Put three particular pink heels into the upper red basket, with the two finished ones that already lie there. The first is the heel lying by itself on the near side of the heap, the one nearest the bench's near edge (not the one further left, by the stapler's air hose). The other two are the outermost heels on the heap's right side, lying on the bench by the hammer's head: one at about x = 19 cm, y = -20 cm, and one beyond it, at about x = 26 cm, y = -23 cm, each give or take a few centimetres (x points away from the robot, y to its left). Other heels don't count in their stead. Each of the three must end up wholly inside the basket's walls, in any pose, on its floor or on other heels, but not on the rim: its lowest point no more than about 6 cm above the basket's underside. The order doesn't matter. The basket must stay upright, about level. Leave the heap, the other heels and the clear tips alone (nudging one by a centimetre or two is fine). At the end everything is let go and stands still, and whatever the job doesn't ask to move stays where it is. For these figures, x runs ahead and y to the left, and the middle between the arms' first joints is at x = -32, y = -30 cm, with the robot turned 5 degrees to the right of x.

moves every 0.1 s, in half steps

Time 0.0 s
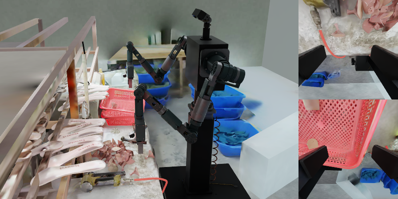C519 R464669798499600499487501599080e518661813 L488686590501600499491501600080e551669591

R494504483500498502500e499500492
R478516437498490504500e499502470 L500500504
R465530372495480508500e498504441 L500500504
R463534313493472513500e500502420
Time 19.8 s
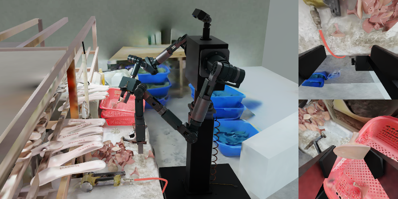C519 R455674724463583459436508576048e510647828 L488686590501600499491501600080e551669591

R491548604496504496500e550502600
R497554624e564492619
R506552639e573478626
R513544644e580462625
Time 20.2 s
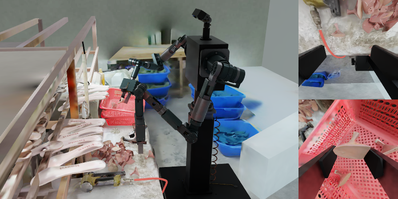C519 R456683749463583458437511577048e523644851 L488686590501600499491501600080e551669591

R518532637504502500500e578448617
R522522623506502503500e572440600
R524514603506500503500e562440581
R520508576504498502500e546448557
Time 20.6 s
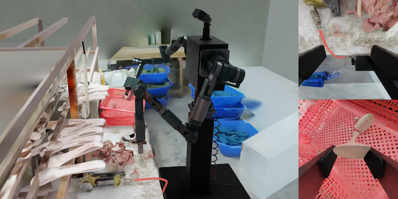C519 R460687772462583460436508577048e536634870 L488686590501600499491501600080e551669591

R511504545e527466533
R506502519e509486511
R502500504
hold
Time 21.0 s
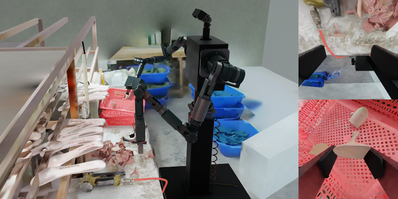C519 R461687776462583460436507577048e539630874 L488686590501600499491501600080e551669591

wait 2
R496512496
R493522493
R495518493
R495518491502500500500
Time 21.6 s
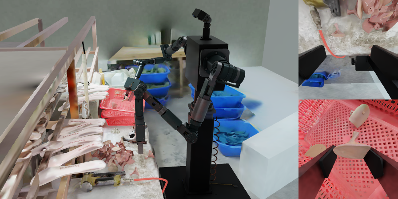C519 R459690775461583461436506577048e539632872 L488686590501600499491501600080e551669591

R491522491
R495518491e490500495
R495518493e490498495
R491522493
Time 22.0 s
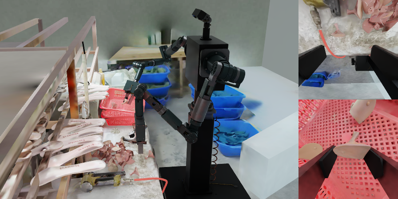C519 R458695773462584461436506577048e538634870 L488686590501600499491501600080e551669591

R493518493
R497512494
R497512494
R498510496
